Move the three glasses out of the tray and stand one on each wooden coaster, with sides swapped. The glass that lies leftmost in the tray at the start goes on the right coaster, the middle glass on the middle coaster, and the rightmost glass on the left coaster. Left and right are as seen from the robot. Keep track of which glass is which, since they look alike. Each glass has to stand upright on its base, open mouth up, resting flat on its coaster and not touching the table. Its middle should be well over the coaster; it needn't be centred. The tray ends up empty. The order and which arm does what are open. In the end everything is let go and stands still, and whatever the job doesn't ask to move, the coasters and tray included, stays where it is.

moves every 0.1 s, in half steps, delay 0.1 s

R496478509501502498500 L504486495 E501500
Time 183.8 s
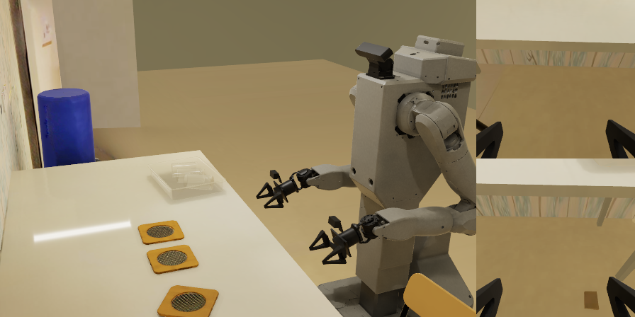C520 R524735767412537470468499595089e675723814 L566731651412534468466499594089e714723711 E500538

R494454517 L504474489
R489430524500506496500 L507464486
R486424525499510491500 L507464486
R486422525499512487500e458518486 L507462486
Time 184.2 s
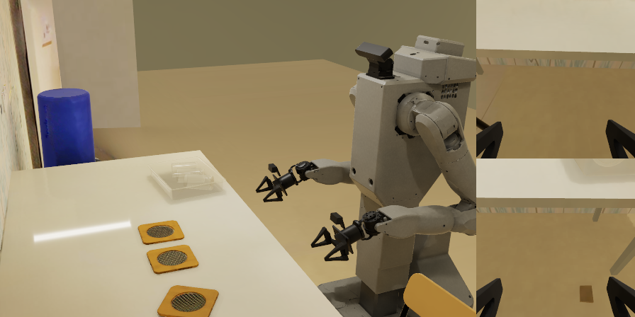C520 R523728772413542474470499596089e673724814 L568726649412534467465500594089e714723710 E500538

R486424525497514486500e449520481 L510460485
R487434523500512489500 L511458483
R488444521500510494500 L511456483
R495460513498506493500 L511456483501500498500
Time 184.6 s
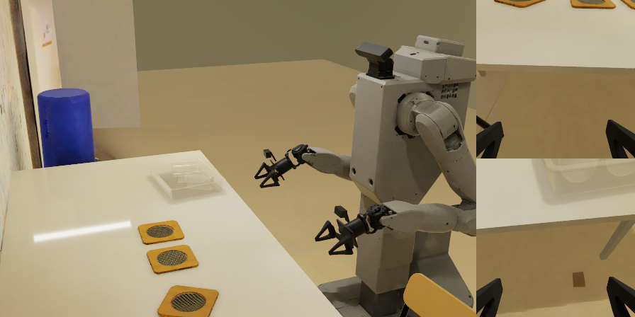C520 R521714778416552483482503598089e663727814 L571718645412534467465500594089e715723708 E500538

R494466515502504494500e424486651 L511456483e501502475
R496468522503504493500e411474670 L513456483e503500474
R497462520502506490500e407472651 L514454480
R496456528502508488500e402468636 L517456478
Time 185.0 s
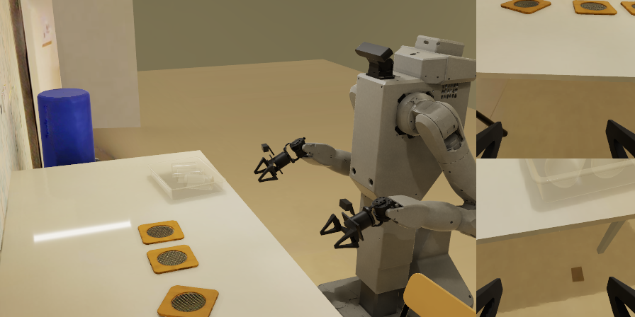C520 R520711781418555486486504599089e653726829 L575710641413536467465500594089e716723704 E500538

R493450531503508486500e398468620 L515458482
R493450531503508486500e405468601 L517458483
R493450531504508489500e435458565 L518458481500500500500
R492456527503506493500e473452526 L518460481e521452478
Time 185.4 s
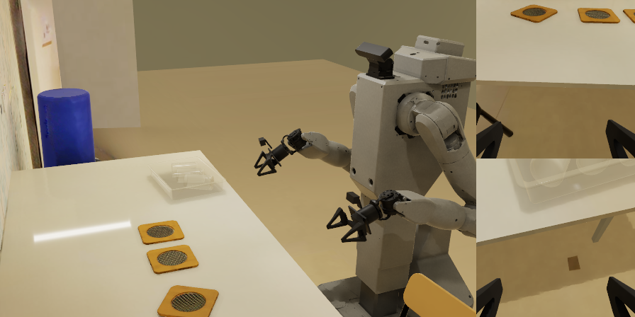C520 R519705786422562491491503600089e642721843 L579702637413536467465500593089e718721701 E500538

R497464520500506496500 L520456482e530434477
R501474513498504493500 L527458480
R501480515499504491500 L529458479
R500478513498504493500 L528458483501500498500
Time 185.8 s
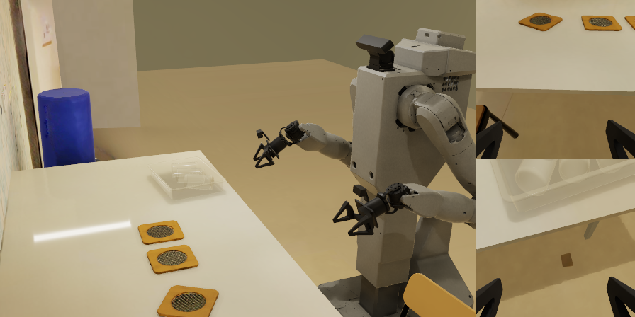C520 R518700790425565494495503600089e641713845 L584694634412536467465501594089e722712698 E500538

R498476516500506496500 L527460480
R500482517500506494500e514452492 L524464481e532430489
R501482515501506492500 L525466484503502499500e536422490
R501478515501504492500 L529470481
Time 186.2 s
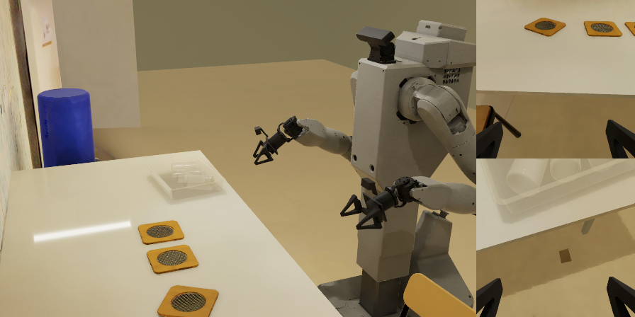C520 R518697794427568497498503600089e642706845 L589687630413536468466500594089e727701697 E500538

R500476517500506494500 L527468480
R499478519500506496500 L525470486
R500480517498506493500 L522472487
R499484519498506493500e508450496 L518478485e516438508
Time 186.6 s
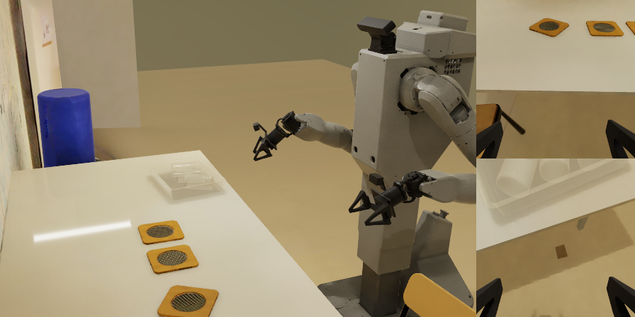C520 R517694797429570499502503600089e644698844 L594682626413537467465501594089e732689697 E500538

R499482519499506491500 L517478489e515432512
R500478517499504491500 L519482490
R499478519500504494500 L518480487
R500480522500506494500 L510484491
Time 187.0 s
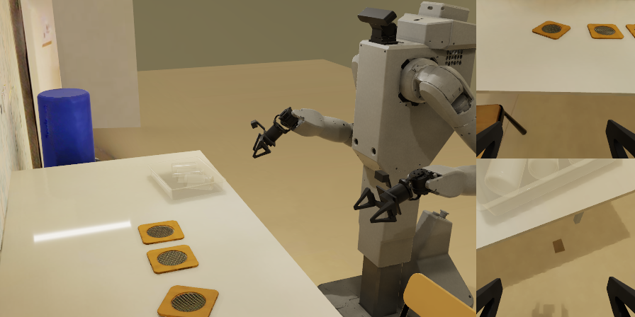C520 R517692801433574502505503600089e645690844 L597679625413537468466500594089e735680699 E500538

R501484520500506494500e508450495 L504494495e493452523
R502484518499506491500 Le489450528
R499480519498506493500 L503496499
R499478521500506494500 L498492499
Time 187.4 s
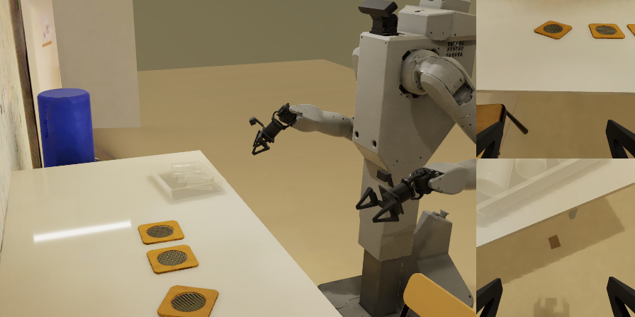C520 R517689805436577504509503600089e646682843 L598679624413538468465500594089e735672702 E500538

R499484519501506492500e504448495 L498496499e491452518
R501484520501506492500e504440495 Le488446521
R501480520501506492500
R501478520498506493500
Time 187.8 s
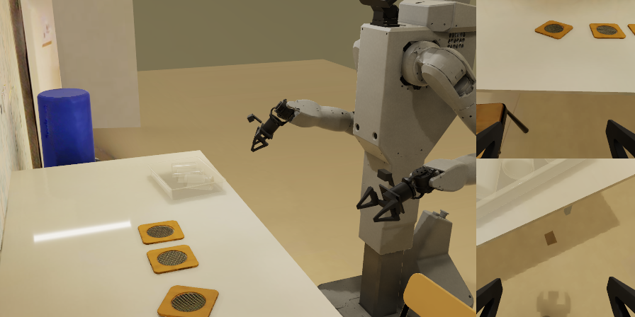C520 R516688809440580507513501599089e646675843 L598678624413538468465500594089e734665704 E500538

R500478522498506493500
R500484522501506492500e501446496 L500508500e485452522
R500484522501506492500e500440496 L500510500e483448523
R500476523501506492500
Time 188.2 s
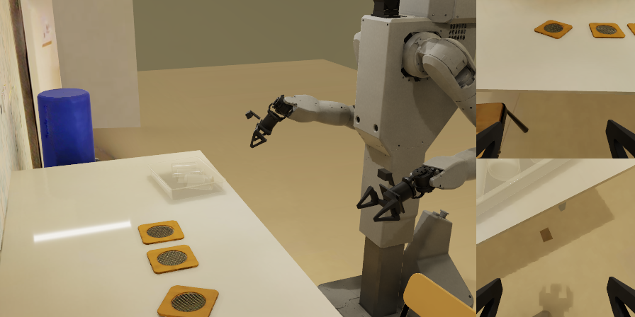C520 R516686815443582509517500599089e646667843 L598679624413538468465500594089e733658706 E500538

R500474523498506493500
R497474525500504496500e496450509 Le487462512
R498476523e497466514 L500506500e486480514
R498484516499502497500 L498510499
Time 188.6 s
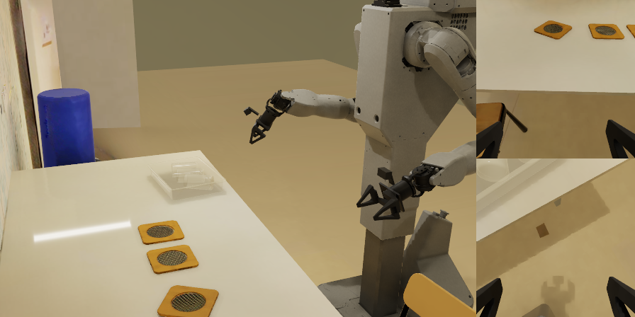C520 R516682819446584510519500598089e646659844 L598677624413538468466500594089e731651708 E500538

R500494511 L501516503
R502492507 L503510503e493498512
R501490509 Le493508512
R500490513
